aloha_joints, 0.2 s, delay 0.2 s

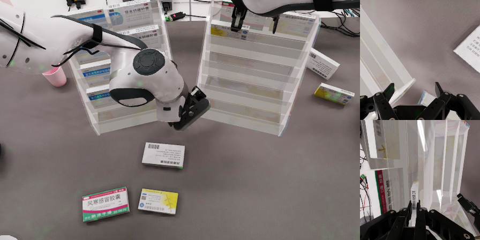R joints 26 19 10 -96 -14 126 149, 595 -142 298, 25 2 -97, -93 28 -23, 13. L joints -9 47 -41 -108 61 155 56, 448 -7 55, 20 -27 -94, -54 78 -33, 89. Camera -23 2 799, 52 3 -86, 0 -100 -4
[-0.150, 0.815, -0.708, -1.881, 1.068, 2.700, 0.978, 1.00, 0.448, 0.333, 0.179, -1.668, -0.246, 2.201, 2.607, 0.15]

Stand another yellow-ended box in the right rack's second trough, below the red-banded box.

[-0.157, 0.840, -0.696, -1.874, 1.091, 2.725, 0.958, 1.00, 0.446, 0.320, 0.175, -1.725, -0.253, 2.248, 2.616, 0.15]
